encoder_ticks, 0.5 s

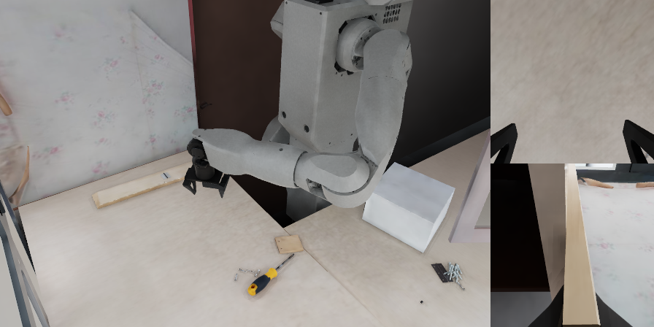R joints 51 -19 6 102 60 -23 -47, 234 -338 7, 95 -30 2, -2 1 100, 15. L joints 62 34 -84 -101 -12 18 81, 479 -4 153, -13 -12 -98, -68 73 0, 89. Camera 953 914 969, -46 -68 -56, -83 56 0
2623,1828,2121,3205,2725,1791,1517,15,2753,2437,1095,904,1909,2253,2967,89

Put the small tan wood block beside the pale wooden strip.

2624,1829,2119,3203,2726,1793,1520,36,2753,2437,1094,904,1910,2253,2966,90
